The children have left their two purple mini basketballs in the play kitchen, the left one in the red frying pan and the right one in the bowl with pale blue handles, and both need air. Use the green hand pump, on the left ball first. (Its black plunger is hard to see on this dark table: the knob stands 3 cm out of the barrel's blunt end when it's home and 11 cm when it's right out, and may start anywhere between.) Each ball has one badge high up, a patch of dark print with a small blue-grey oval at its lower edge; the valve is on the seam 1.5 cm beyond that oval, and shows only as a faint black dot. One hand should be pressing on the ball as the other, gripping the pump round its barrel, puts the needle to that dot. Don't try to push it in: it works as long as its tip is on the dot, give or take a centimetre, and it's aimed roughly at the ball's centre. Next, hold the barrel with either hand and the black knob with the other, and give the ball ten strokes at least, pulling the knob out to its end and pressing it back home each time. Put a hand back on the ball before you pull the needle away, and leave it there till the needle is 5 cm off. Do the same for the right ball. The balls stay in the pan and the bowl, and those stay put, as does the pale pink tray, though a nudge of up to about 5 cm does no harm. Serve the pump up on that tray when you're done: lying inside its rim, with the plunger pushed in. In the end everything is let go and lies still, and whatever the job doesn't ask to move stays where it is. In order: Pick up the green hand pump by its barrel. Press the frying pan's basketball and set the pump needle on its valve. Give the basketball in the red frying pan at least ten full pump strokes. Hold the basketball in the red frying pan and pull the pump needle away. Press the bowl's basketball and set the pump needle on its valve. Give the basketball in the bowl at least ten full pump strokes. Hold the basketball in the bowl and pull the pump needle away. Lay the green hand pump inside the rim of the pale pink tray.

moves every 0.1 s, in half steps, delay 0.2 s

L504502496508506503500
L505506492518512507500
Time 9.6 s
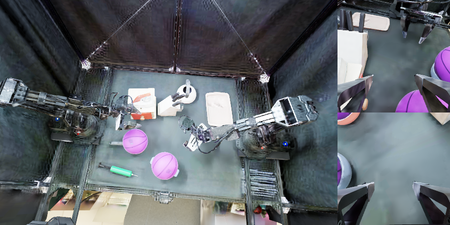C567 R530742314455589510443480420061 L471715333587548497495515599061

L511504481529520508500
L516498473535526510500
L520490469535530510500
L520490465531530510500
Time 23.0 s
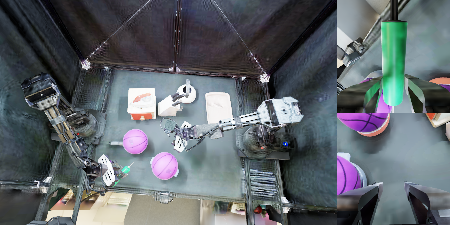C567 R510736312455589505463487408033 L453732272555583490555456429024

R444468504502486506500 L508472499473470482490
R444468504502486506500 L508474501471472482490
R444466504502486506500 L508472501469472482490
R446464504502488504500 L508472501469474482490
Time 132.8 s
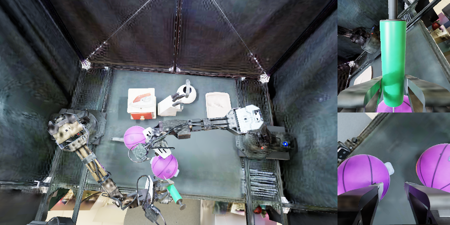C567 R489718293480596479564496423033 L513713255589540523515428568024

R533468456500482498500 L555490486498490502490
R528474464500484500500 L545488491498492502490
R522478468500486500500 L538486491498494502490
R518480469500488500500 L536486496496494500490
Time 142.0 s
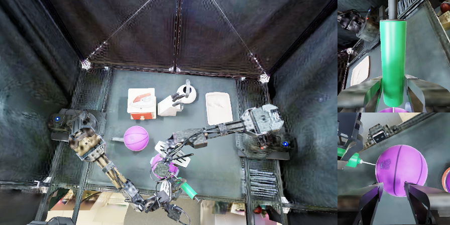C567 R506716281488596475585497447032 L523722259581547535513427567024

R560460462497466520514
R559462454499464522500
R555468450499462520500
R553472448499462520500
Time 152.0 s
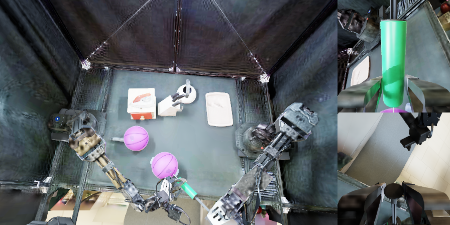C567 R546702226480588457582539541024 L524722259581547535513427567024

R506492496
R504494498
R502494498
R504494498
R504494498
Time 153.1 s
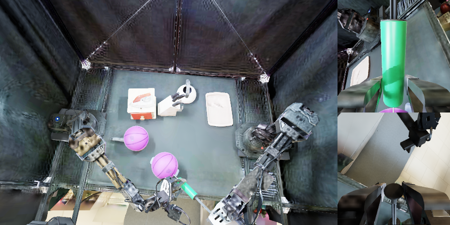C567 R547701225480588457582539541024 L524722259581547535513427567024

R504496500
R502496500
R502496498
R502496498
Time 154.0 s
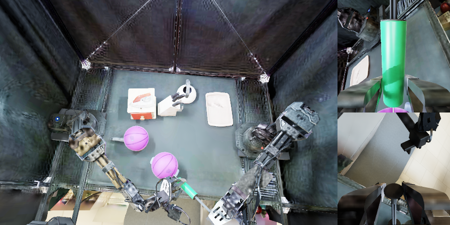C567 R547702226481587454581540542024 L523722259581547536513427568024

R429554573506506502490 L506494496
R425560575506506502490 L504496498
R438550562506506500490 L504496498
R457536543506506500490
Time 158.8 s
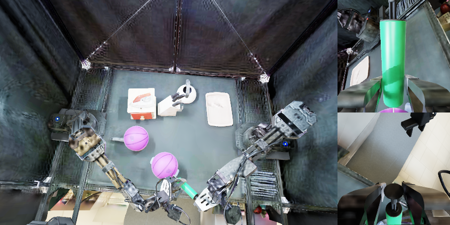C567 R537709236480586453581541542024 L524722259581547535513427568024

R481518519506506500490
R485514515506504500490
R485516515506504500490
R483514515506504500490
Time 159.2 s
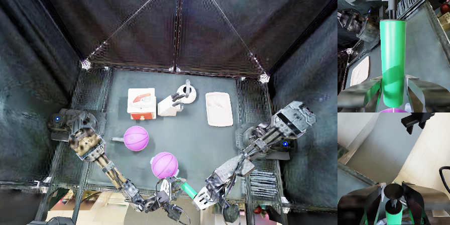C567 R537710237480586453581541542024 L524722259581547535513427567024

R483514515506504500490
R483514515506504500490
R483516515506504500490
R483514515
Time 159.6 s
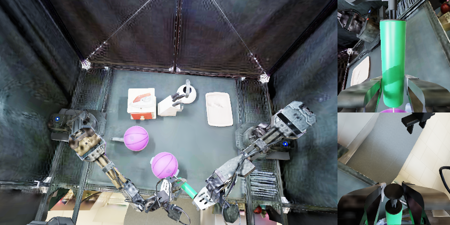C567 R537710237480586454581541542024 L524722259581547535513427567024

R485514513
R487510513
R491508509
R494506506
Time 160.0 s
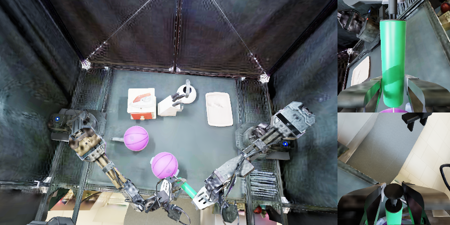C567 R535711238480587455581540542024 L524722259581547535513427567024

R498502504
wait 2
R517486485
R532474468
R549460449 L500500500
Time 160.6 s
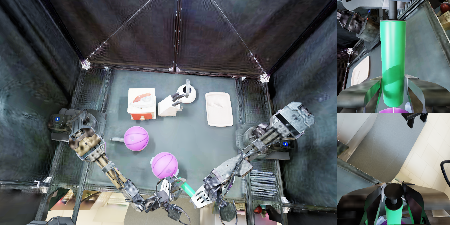C567 R535712239479588456582540541024 L524722259581547536513427567024

R564448434
R567446429496494500490
R569446429494494500490
R571444429494494500490
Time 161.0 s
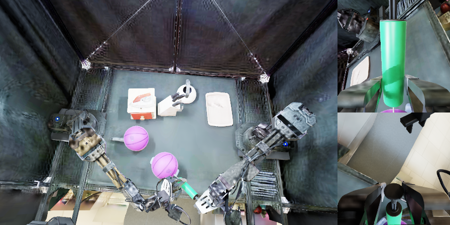C567 R540707233479588458583539540024 L524722259581547535513427567024

R558456444494494500490
R542470463496494500490
R512494495496494500490
R491512517496494500490
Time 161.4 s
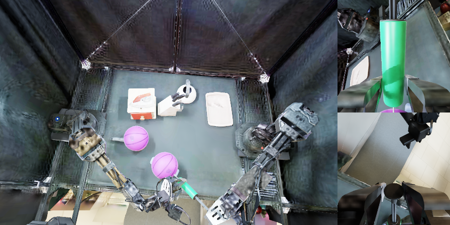C567 R545702227479588458583539540024 L524722259581547535513427567024

R474526534496496500490
R461538549 L502500500
R457542553 L504498500
R456544555
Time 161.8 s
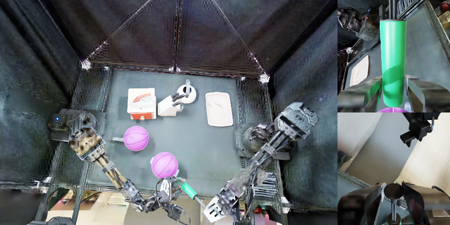C567 R542705231480587456582540541024 L523722259581547536513428568024

R452544555
R466532538
R483518519
R495510510
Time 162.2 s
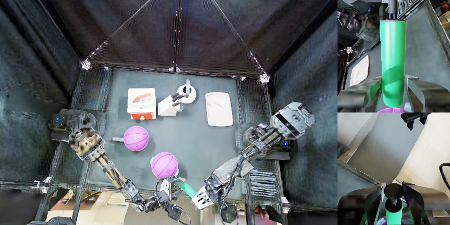C567 R535711238480587456582539541024 L523722259581547536512427568024

R512494493
R528480474
R543464457
R556452440
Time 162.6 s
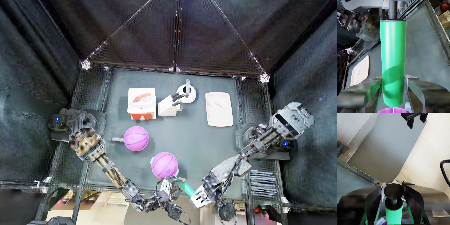C567 R535712239480588457582539541024 L524722259581547535513427567024

R567444429496494502490
R573440425496494502490 L496504500
R575442425496494500490 L498502502
R560452440496494500490 L498502502
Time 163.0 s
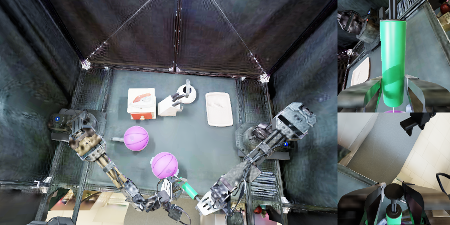C567 R541706232479588458583539540024 L524722259581546535513427567024

R543468461496494500490
R530480476496494500490
R510498499494494500490
R491512517494496500490
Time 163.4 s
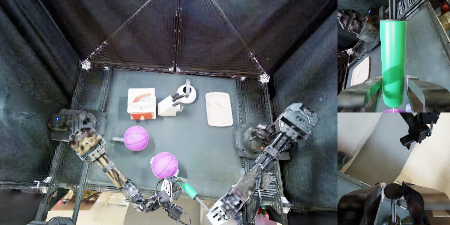C567 R545702227479588458583539540024 L524722259581547535513427567024

R474526536
R461536549
R457540553
R454542555 L502496500
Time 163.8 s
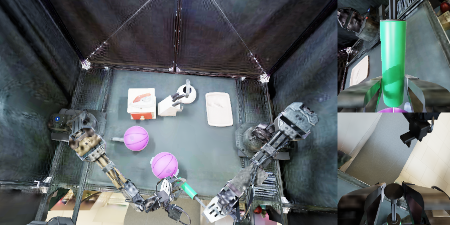C567 R542706231480587456582540541024 L524722259581547536513428568024

R452544555
R466530538
R483518519
R493510511
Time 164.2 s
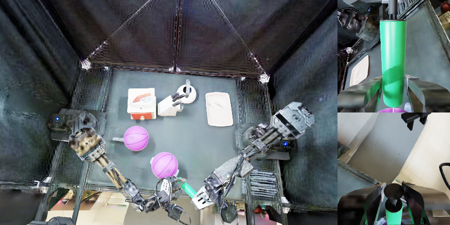C567 R534712239481587455582539541024 L524722259581547536512428568024

R510494493
R526480476
R543466457
R556452442
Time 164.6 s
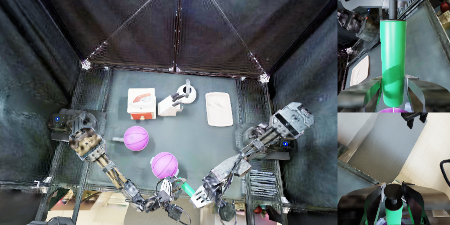C567 R535712239480588456583539540024 L524722259581547535513427567024

R567444429
R573440425496494502490 L496502500
R575440425496494502490 L496504500
R560452440496494502490
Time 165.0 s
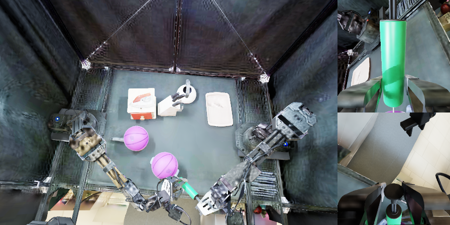C567 R540707233479588458583539540024 L525722259582546535513427567024

R543468461496494500490
R528480476496494500490
R508498499496494500490
R489514517496494500490
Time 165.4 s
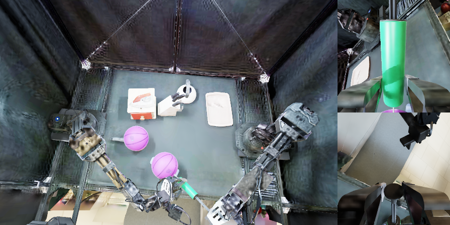C567 R545702227479588458583539540024 L524722259581547535513427567024

R474528536
R463536549
R463536549 L504498502
R472528536 L502500500
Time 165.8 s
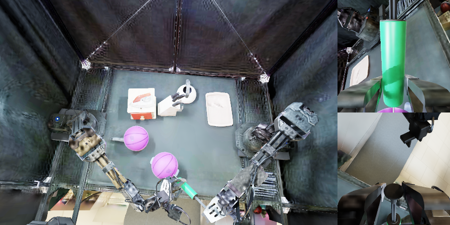C567 R542705231480587456582540541024 L524722259581547536512428568024

R476526530
R480524525
R482522523
R485518519
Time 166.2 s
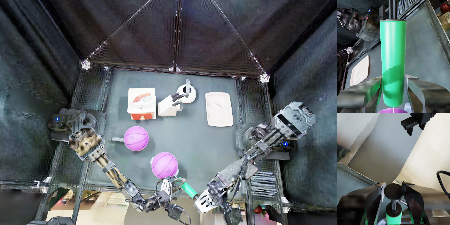C567 R537710236480587456582539541024 L524722259581547535512428568024

R487514517
R489514515
R491512513
R495508508
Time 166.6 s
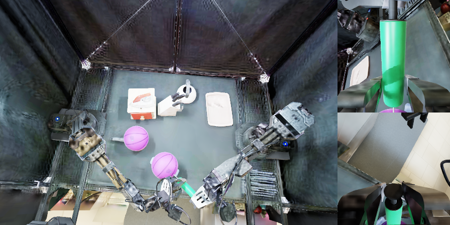C567 R535712239481587455582539541024 L524722259581547535513427567024

R500504504
R500500504
R500502506
R498502504
R500502504
R500502504
R500502504
R500502504
R500500504
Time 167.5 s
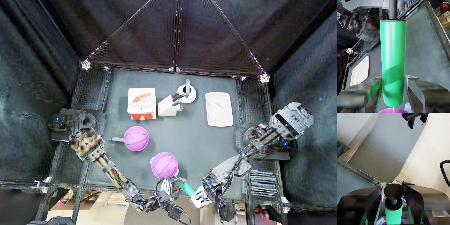C567 R534712239481587455582539542024 L524723259581547535513427567024

R500500504
R517486487 L500498500
R532474470 L498500500
R549458451
R562446434 L496500498
R567442427494496500490 L494502500
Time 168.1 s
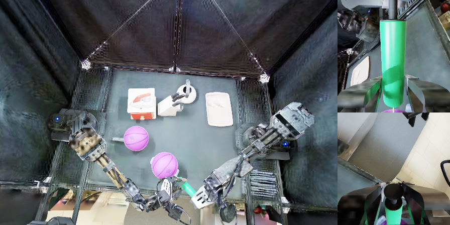C567 R536711238479589459583538541024 L525722260581546535513427567024

R569442425494496500490 L494502500
R569440427494496500490 L494500500
R554452442494496500490 L494498500
R539466461494494500490 L496498498
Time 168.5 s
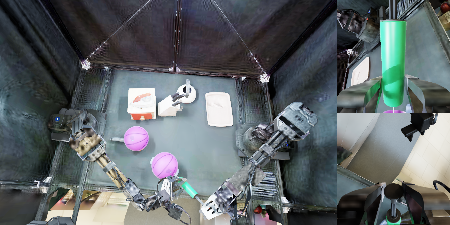C567 R544704229479589459583539540024 L524723260581547535513427567024

R508490495494496500490 L498496498
R489508515494496500490 L500496496
R474522534494496498490 L500496498
R461532549 L504496498
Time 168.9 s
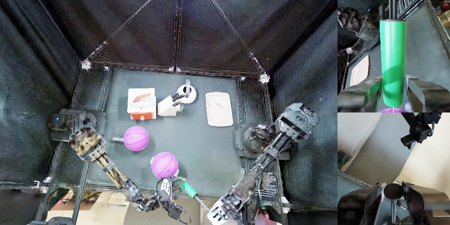C567 R545703227479588457582540541024 L524723260581547536513427567024

R455536553 L504494498
R453538551 L504494498
R451544551 L504496496
R466532536
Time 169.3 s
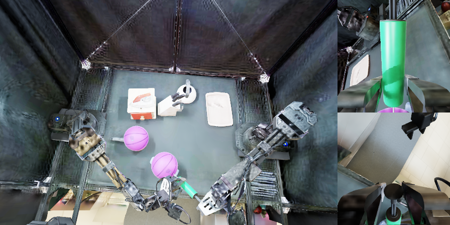C567 R539708235480588456582540542024 L523723260581547536512427568024

R485516517 L504498498
R494506506 L504496498
R513490487 L504496498
R530476470 L504498498
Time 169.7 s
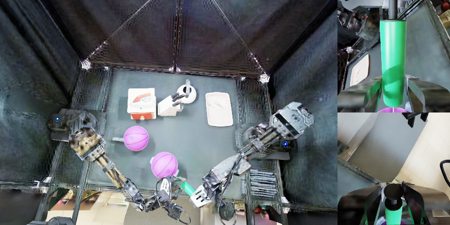C567 R534712239480587455582540542024 L523723260580547536513427567024

R545464451 L502498496
R558450438
R569444425 L496506500
R577442421496494500490 L496508502
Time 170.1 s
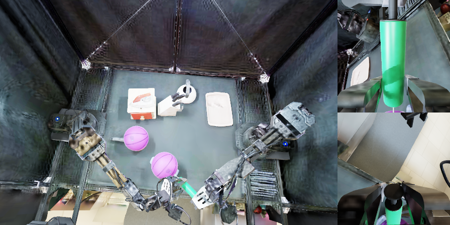C567 R536709237478588458583539540024 L524722259581546535513427567024

R577442421494494500490 L496508502
R562456438494494498490 L496508502
R545470457494494498490 L496506502
R532480472496496498490 L498506502
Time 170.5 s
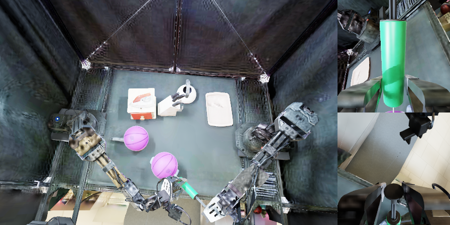C567 R545702228478588458582540541024 L524722259581547535513427567024

R512498493496496498490 L500506502
R493514513494496498490 L500506500
R478528532494496496490 L500506502
R465538546 L502502504
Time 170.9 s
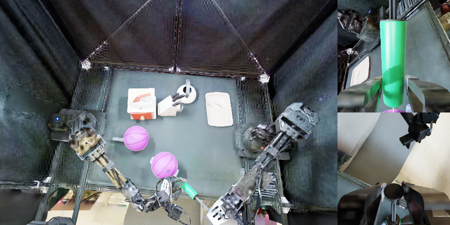C567 R545703227478588457582540541024 L524722259581547535513427567024

R459540551
R455542551
R453544551
R468532536
